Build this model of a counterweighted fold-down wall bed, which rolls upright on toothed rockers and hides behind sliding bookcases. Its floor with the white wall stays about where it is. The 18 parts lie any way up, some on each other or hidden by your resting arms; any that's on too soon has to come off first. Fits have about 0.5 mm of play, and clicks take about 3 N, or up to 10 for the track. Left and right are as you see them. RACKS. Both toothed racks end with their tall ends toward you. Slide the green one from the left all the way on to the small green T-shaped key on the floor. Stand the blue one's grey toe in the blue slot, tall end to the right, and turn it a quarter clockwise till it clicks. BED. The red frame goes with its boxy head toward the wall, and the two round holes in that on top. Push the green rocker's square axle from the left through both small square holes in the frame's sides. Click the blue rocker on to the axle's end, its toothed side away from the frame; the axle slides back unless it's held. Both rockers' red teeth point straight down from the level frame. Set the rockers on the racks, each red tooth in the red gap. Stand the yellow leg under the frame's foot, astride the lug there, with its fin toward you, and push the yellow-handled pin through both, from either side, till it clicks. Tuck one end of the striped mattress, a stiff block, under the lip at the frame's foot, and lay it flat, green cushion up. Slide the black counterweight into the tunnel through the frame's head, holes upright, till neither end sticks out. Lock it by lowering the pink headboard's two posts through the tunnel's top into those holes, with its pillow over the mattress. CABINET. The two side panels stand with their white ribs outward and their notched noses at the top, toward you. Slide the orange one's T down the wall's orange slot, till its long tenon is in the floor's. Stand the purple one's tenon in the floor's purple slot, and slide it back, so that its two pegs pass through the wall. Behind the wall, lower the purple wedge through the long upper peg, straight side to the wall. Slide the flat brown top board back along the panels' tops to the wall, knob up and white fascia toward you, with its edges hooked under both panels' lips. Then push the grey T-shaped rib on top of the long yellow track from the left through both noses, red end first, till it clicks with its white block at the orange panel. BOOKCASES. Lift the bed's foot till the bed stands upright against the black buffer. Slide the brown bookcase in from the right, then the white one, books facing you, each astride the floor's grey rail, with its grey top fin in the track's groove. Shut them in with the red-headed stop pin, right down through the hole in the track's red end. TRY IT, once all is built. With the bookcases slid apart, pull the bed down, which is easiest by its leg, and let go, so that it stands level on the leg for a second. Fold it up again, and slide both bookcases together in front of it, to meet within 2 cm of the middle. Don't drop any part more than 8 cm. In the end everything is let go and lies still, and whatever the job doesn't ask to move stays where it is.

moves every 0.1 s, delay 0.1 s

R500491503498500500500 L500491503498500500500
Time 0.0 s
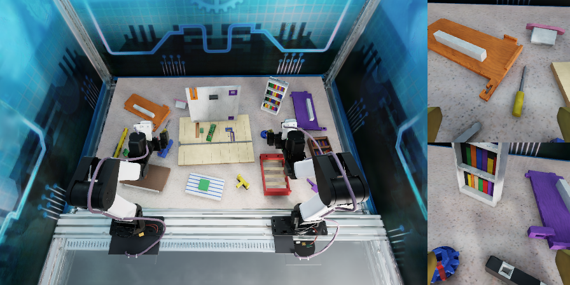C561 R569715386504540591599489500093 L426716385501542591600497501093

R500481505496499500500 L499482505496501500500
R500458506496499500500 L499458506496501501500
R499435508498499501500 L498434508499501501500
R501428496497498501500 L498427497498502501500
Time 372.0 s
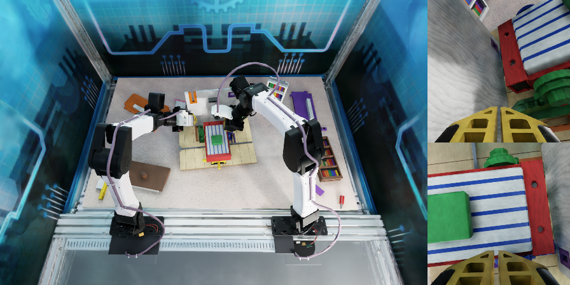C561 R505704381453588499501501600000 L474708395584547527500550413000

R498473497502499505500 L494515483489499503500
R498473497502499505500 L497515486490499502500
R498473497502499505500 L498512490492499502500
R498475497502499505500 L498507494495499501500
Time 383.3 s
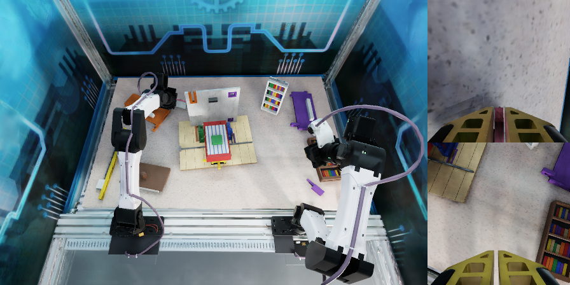C561 R573673340476582553591500541000 L443730440516579560521438576006

L500501498
L499501498
L500491497
L500481496498501500494
L506464496499504499494
L513447496500506497494
L524423497505511495494
L534401499511515493494
L541382496515518492494
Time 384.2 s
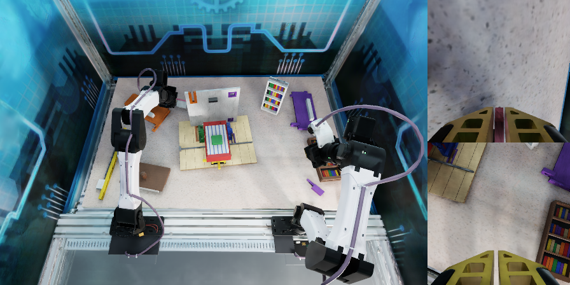C561 R573673340476582553591500541000 L446725439521581555522441578007

L547372491517521492494
L550373481517523492494
L550379472515523492494
L545387462514523492494
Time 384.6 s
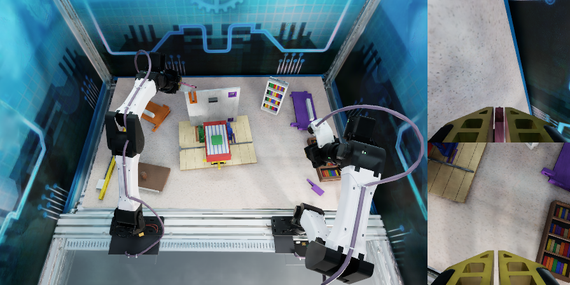C561 R573673340476582553591500541000 L456695439536570561528429565007

L541391457514522492494
L537395451514522493494
L536395448515522493494
L536397440513521492494
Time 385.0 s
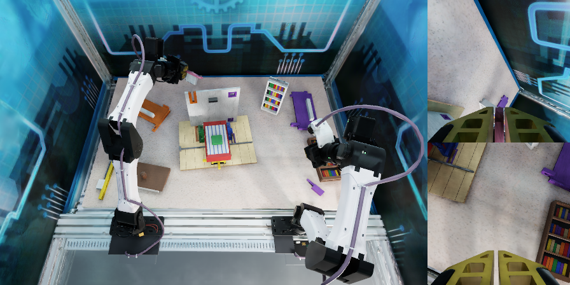C561 R573673340476582553591500541000 L467671430552561559533421552006

L536401431511520491494
L543427420501516492494
L550451413492513493494
L553475407483510494494
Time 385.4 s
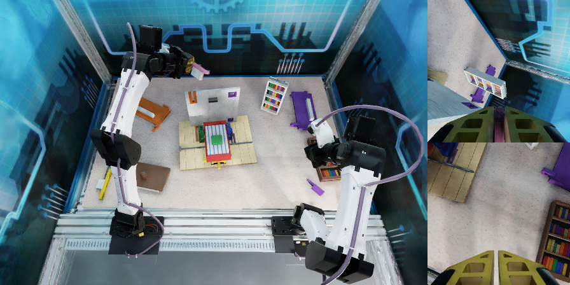C561 R573673340476582553591500541000 L478650414565554553535416543006

L550494405476508496494
L539505404472505499494
L531505404472503500494
L520503404474501502494
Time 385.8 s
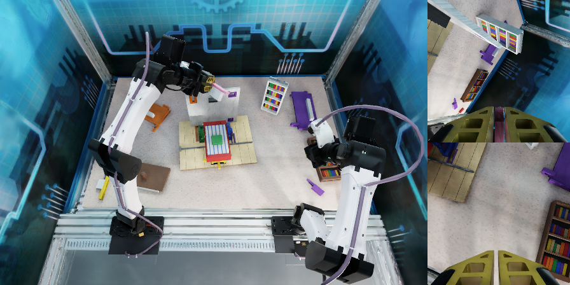C561 R573673340476582553591500541000 L496651387571563532538428558006

L512500406476500504494
L503501406477499506494
L497505405477498509494
L495515411476498511494
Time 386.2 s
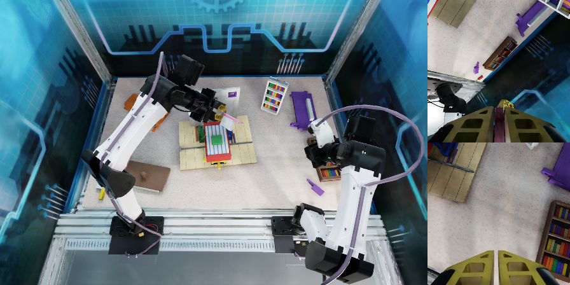C561 R573673340476582553591500541000 L503655358569572510544447573006

L495521419477497512494
L506536466483497509494
L517547508490497506494
L524553538495496502494
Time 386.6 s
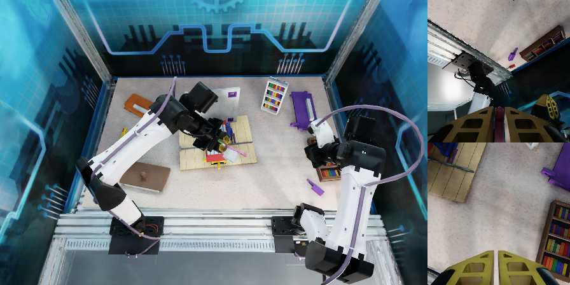C561 R573673340476582553591500541000 L505666336560579492550471581006

L530559550497497500494
R491501504498496497518 L526557546497498498494
R482501508497491495518 L523549539498499496494
R459500514496482489540 L516534527499500496494
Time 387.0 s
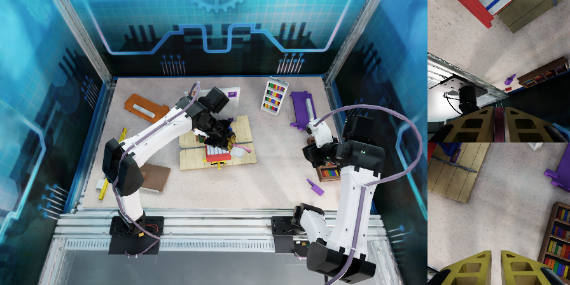C561 R570673340474582551589500546010 L511688350556582489547480586006

R444499520497477484540 L511523518500501497494
R434497518502476483540 L508508508500502496494
R436495517507481483522 L506500503500502496494
R444493512511488487509 L504497500500502497494
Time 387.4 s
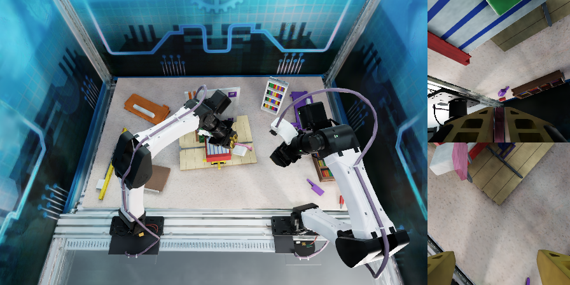C561 R546675341468589531564496577066 L514697356556582489545481587006

R448488509514491490500 L504497499500502498494
R463489509513496494500 L503497498
R474491509511498497500 L502498498
R489492512509503499500 L502498498
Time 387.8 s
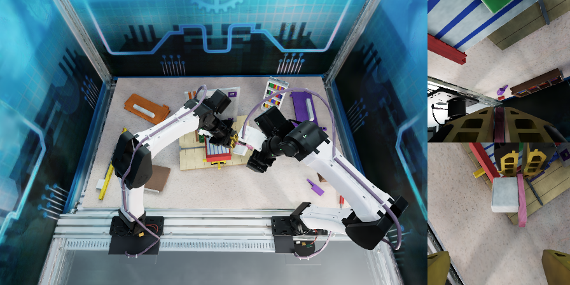C561 R528675337470591529544487589071 L514697357557581489545480587006

R496491515508505501500 L502498498
R498491516508506501500 L501499499
R498492515507505501500
R498492515507505501500
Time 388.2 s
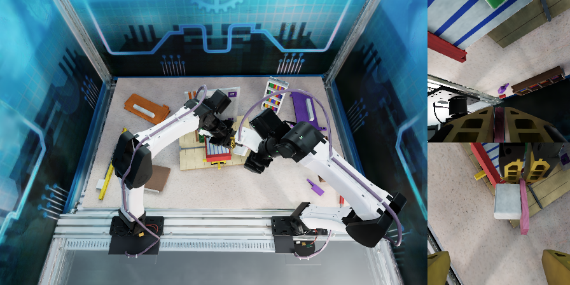C561 R527675337471591530543485589071 L514697356558581488546480587006

R498492514507505501500
R498494512506504501500 L501498500
R499496508504503501500 L500498500
R500498505 L500498500
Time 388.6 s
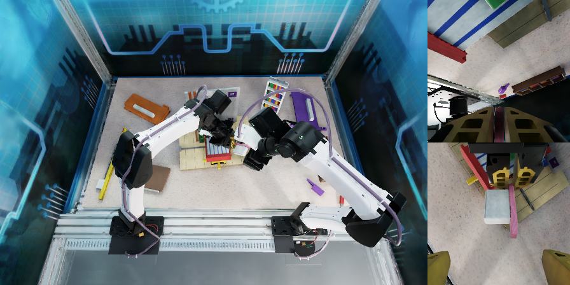C561 R526673340472589535546481586071 L515697356558581488546480587006

R500499502 L500498500
L500498500
hold
hold
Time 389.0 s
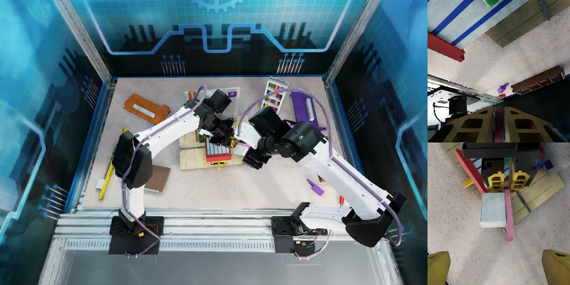C561 R526673341472588537547479586071 L515697356558580488546479586006

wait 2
R496508505498500498500
R492515511498501495500
R493514510498501495500
R493515510499501497500
